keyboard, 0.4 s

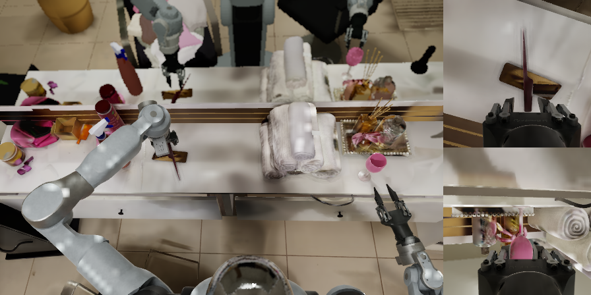R 460 1079 367, -22 1 98, -98 0 -22, 42. L -278 1088 558, -5 98 21, -97 0 -26, 44. Camera 1155, -6 89 45, 100 7 0

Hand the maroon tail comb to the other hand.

L> a3 f36 s1 q1 x1
